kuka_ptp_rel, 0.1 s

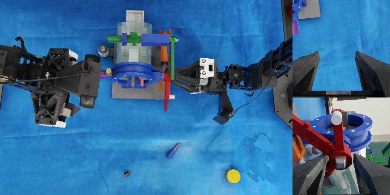R joints -11 27 63 -10 -89 -87, 39 -81 103, 1 100 -1, 5 1 100, 29. L joints -6 -14 30 -1 54 0, -39 132 192, -5 -33 -94, -99 10 2, 39. Camera -168 -2 809, 21 -2 -98, 1 -100 2

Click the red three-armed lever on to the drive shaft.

R: PTP_REL {A1 0.13, A2 0.03, A3 -0.27, A4 0.12, A5 0.24, A6 0.04}
R: GRIP(0.0)
L: GRIP(38.9)
